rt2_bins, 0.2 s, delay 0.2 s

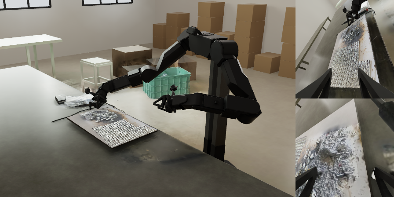R 660 -205 42, 53 62 -58, 29 -78 -56, 99. L 393 198 181, 65 -70 -28, -67 -37 -64, 46. Camera 991 1683 803, -32 -88 -34, -94 34 0

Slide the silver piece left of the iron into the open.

0 128 124 128 125 133 118 1 128 128 128 128 128 128 138
